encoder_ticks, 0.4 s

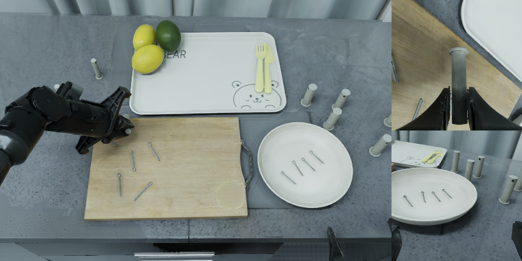R joints 10 0 3 -9 12 1, 182 -273 73, 98 11 -19, 14 -98 15, 99. L joints -4 94 -69 -37 49 -25, 384 173 75, 37 -46 -81, 53 -61 59, 12. Camera 5 11 705, 51 2 -86, 3 -100 -1
2156,2050,2077,1950,2190,2059,99,2006,3112,1263,1623,2604,1761,12

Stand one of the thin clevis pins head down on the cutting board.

2156,2050,2077,1950,2190,2059,99,1956,3165,1186,1526,2685,1565,0
